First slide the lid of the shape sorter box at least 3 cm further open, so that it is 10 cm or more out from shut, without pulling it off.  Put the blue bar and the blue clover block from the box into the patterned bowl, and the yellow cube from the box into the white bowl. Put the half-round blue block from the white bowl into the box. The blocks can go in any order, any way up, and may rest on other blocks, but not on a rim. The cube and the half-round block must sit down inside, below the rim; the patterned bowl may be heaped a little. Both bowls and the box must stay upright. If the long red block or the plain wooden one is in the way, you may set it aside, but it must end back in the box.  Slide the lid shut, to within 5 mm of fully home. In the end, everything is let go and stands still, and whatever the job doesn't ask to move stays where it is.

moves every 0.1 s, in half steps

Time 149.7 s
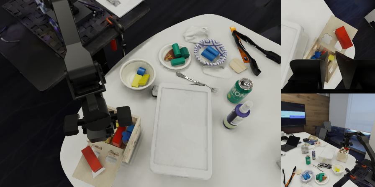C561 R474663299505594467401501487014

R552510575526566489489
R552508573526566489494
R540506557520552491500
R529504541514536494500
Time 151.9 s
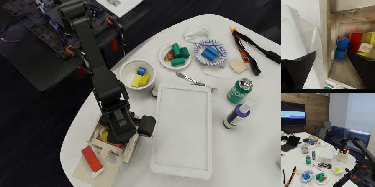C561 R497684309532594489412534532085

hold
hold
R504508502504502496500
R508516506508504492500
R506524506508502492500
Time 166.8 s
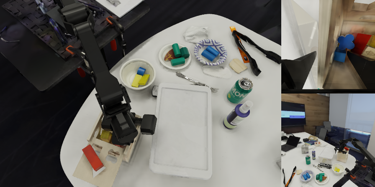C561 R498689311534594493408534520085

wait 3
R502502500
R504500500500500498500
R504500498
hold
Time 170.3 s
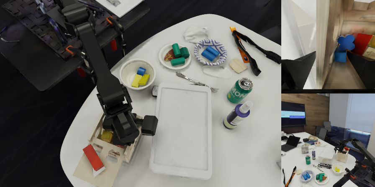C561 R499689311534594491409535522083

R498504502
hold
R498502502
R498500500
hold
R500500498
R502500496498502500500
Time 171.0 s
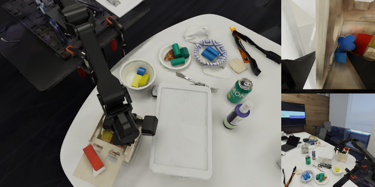C561 R499690310534594491409535522083

R504502498
R502502498
R504498496498502500500
hold
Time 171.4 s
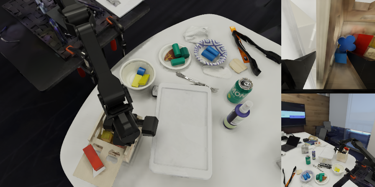C561 R499690310533594490409534522083

R504500498498502500500
R504500498498502500500
R504498496
R506498496498502500500
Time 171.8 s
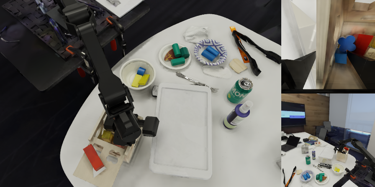C561 R500690310533594489409534523083

R504500496
R504498498498504500500
R504496498
R504496498
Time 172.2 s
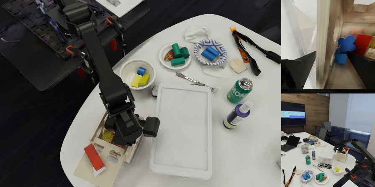C561 R500690309532594487409535524083

R504494496
R504490496498502500496
R504488498
R502486498498504502495
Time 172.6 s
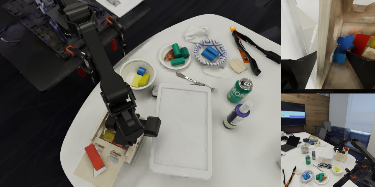C561 R501689309532594486409534525077

R504482496
R502484498498504500500
R502484498
R502486498500504500495
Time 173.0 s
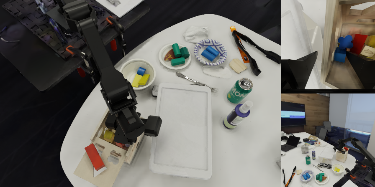C561 R501686309531594485410534527078

R500484498500504500495
R500482498
R502482498498504498500
R500484498
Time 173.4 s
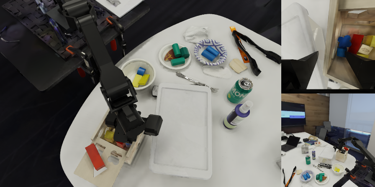C561 R501682308531594483411535529072

R498488498500504498500
R498492498
R500496500
hold
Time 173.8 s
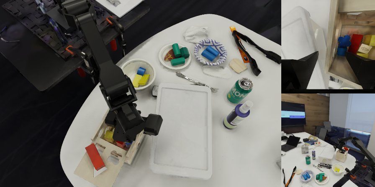C561 R501681308531593483411535530072

hold
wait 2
R488492504504500498500
R478490509508502496500
R472490511510502496500
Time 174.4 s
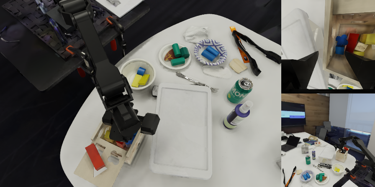C561 R499679309533593486412536532072

R474494511510502496500
R482498512506500498500
R484500510504500498500
R486502510
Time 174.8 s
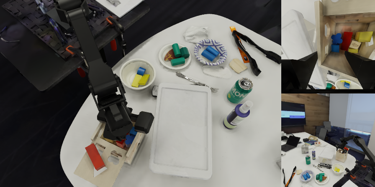C561 R495678311535593489413536534072

R484502510504500500500
R480502507504500500500
R482504510504500498500
R498508502500496504513
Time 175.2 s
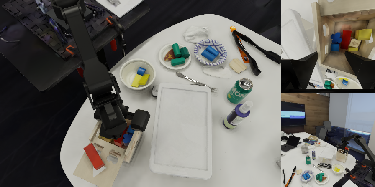C561 R493678312536593491414537535076

R514512494496494510513
R522512491492490514506
R524512491492490512500
R512506494496494508500
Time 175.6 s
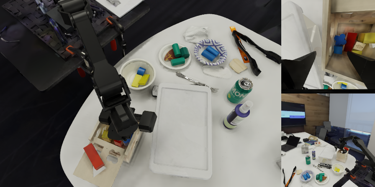C561 R497680311529595489409531527086

R502502496
hold
hold
hold
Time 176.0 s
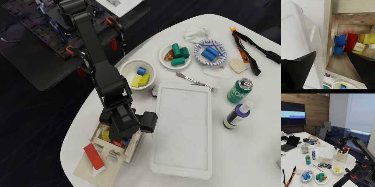C561 R497681311528595489409530527086

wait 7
R506508498498498500500
R512516494496498502500
R510520494496498502500
R508518496496498502500
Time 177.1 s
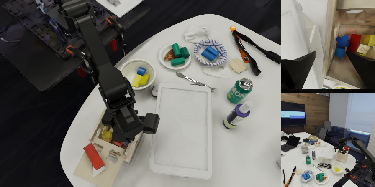C561 R498684310528595487408530525086

R504518500
R500518500
R502514500500500498500
R506504498502498492500
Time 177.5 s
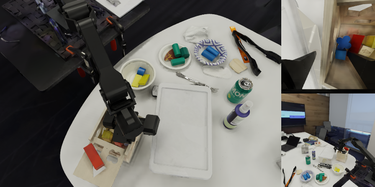C561 R499687310528595487408531524086

R508504500502498492500
R504506500
R502512500
R502512502502498498500
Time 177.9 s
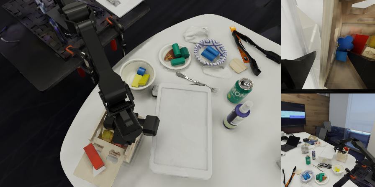C561 R499688310531594488409533524086

R500514500
R500514500
R502508502
hold
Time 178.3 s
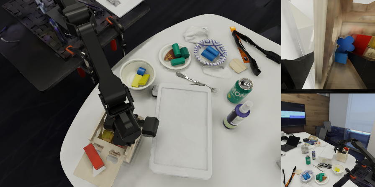C561 R499690310532594489409534524086

hold
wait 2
R500500502500500500493
R500498500500500500493
hold
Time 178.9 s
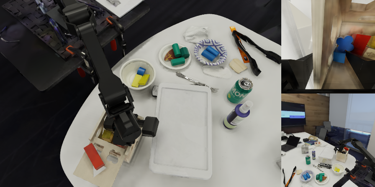C561 R499690310532594489409534524077

hold
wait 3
R500498500
R502494500
R504492500
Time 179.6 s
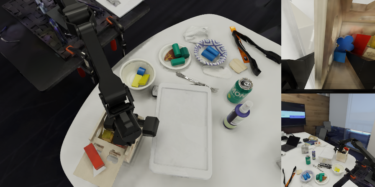C561 R499690310532594489409534524079

R502490498
R502488496498502500500
R504486498
R504484498498504500500
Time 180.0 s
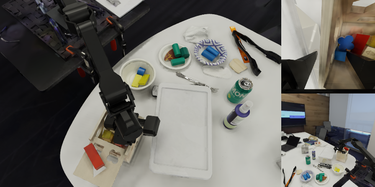C561 R500688310531594488409533525079

R504486498
R502484496498504500500
R504482496
R504480496498502498500
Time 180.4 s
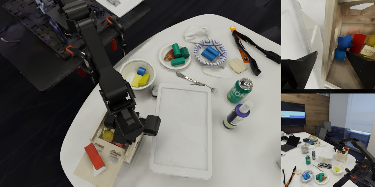C561 R500685309531594487410533527079

R504480496498504498500
R504484498
R502484498498504498500
R502484496
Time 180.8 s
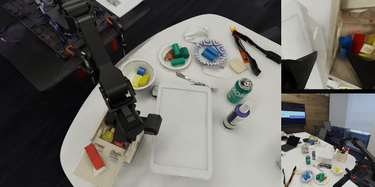C561 R501682309532594485411535528079

R502486498498504500500
R502488498
hold
hold
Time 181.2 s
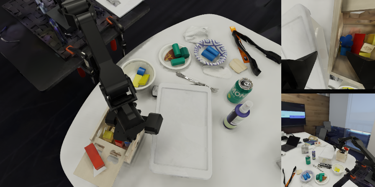C561 R502681309532593484411535529079

hold
hold
R484496504506500498500
R472492511510500496500
R464490513512500494500
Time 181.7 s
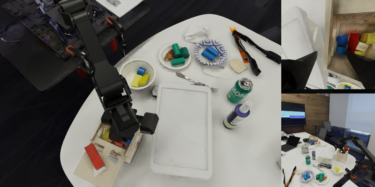C561 R498679310533594488412535531079

R466492513510500496500
R476496511508500496500
R480498509
R484502510
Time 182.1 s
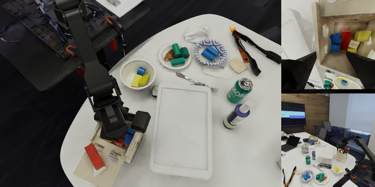C561 R493678312536593492413536533079

R484502508502500500500
R482502508
R482500506502500500500
R498506502500496504507
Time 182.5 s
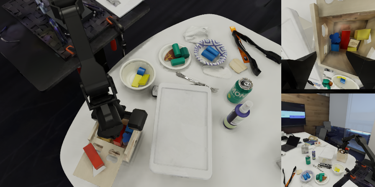C561 R491678313536593493413536533080

R512512494496494510507
R518516492492494514500
R522514491490494512500
R520514491492494512500
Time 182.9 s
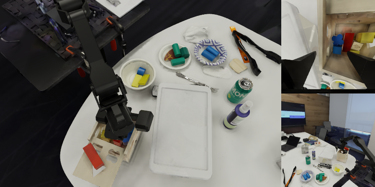C561 R494681312529595490409530527086

R520514491492494512500
R510508494496496508500
R504502498
hold
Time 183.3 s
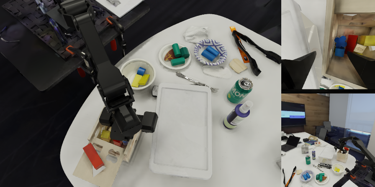C561 R496682311525596488407527524086

hold
hold
hold
R496504488494504502500
R493510476490508506500
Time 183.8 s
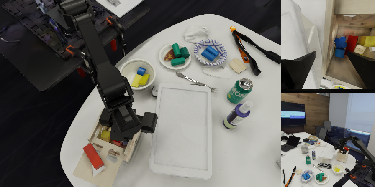C561 R496683309524596486407527524086

R493512470488510506500
R493508470488510506500
R495512474488510506500
R495514476488510508500
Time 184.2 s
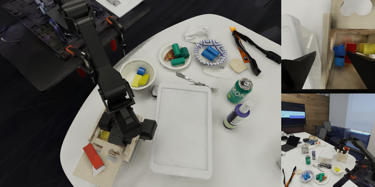C561 R494685304518595476407525528086

R494516484492506506500
R498516492
R500520498
R500518498
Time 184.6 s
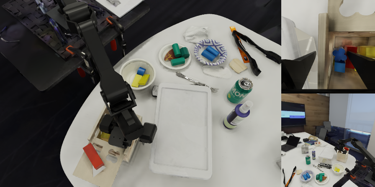C561 R494689302516595473407524529086

R504514504504500496500
R506504508506500494500
R506502510506500494500
R506502512506498496500
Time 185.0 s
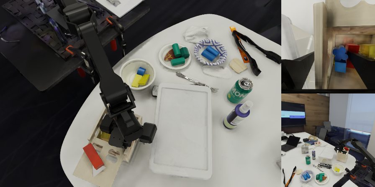C561 R494690304519595476408525530086

R506502506504498496500
R506502502502498494500
R504502500
hold
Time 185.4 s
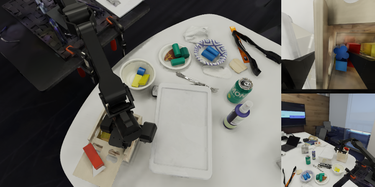C561 R495690304522595478409528530086

hold
hold
R502502502
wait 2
R502502500502500498500
R506500500502500496500
R506498500
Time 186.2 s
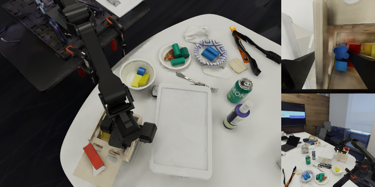C561 R495690304522595478409528530086

hold
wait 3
R500504500
R498508500498500502500
R500506502
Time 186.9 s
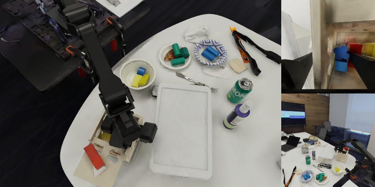C561 R496691304523595478409529530086

R500500500
R500492502
R496486502
R496482500
